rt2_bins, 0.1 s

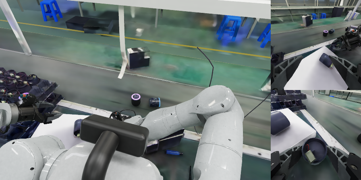R 358 181 50, 38 67 -63, 87 -50 0, 62. L 257 403 206, 74 -33 -58, -39 -92 2, 79. Camera -87 -88 774, 70 22 -68, 31 -95 0

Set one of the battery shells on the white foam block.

0 128 127 127 128 128 128 1 128 128 128 128 128 128 0
